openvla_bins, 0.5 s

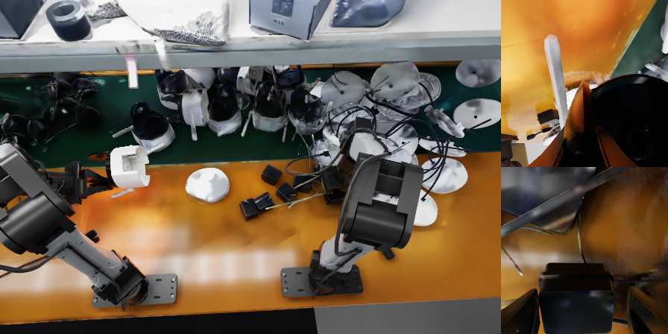R 245 61 886, -1 47 88, 99 -14 9, 60. L -373 47 802, 65 7 75, -13 -97 20, 17. Camera 829, 1 -51 -86

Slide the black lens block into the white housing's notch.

129 128 128 128 129 128 147 128 128 128 128 128 128 0
